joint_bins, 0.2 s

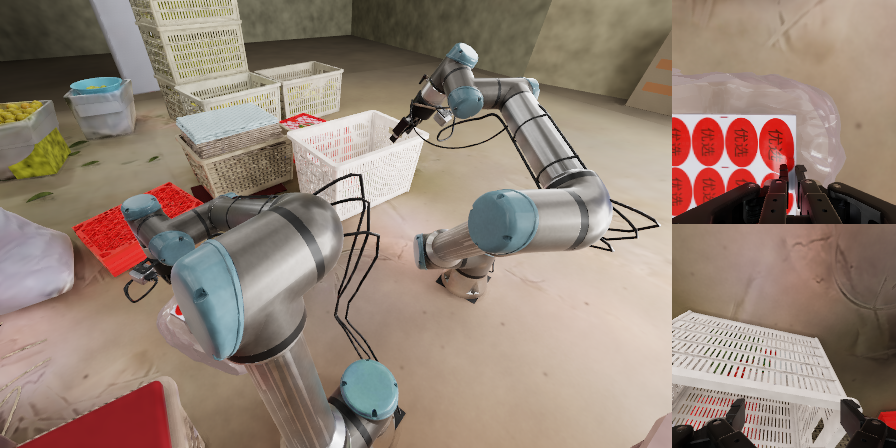R joints 45 -127 111 -96 -69 -42, 376 -349 420, 50 0 -86, -1 100 0, 87. L joints 89 -74 100 -115 -90 73, 571 416 136, 0 -1 -100, 96 28 0, 9. Camera -111 530 846, 51 -58 -64, -75 -66 1

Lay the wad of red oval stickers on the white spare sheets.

128 128 128 128 128 128 254 128 128 128 128 128 128 1
